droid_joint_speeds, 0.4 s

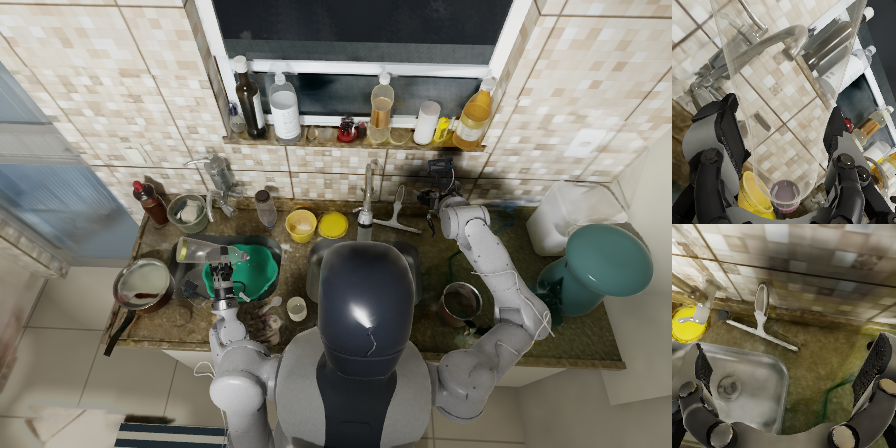R joints -17 -42 54 -110 -37 32 81, 557 -235 335, 81 13 -57, 16 -99 1, 121. L joints 110 -91 -114 -120 16 -27 3, 377 405 240, 87 16 47, -31 -56 77, 64. Camera -142 26 1286, 51 3 -86, 4 -100 0

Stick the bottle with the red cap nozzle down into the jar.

[0.00, 0.00, 0.00, 0.00, 0.00, 0.00, 0.00, 0.00, 0.28, -0.10, 0.03, -0.18, 0.54, -0.20, 0.10, 0.55]
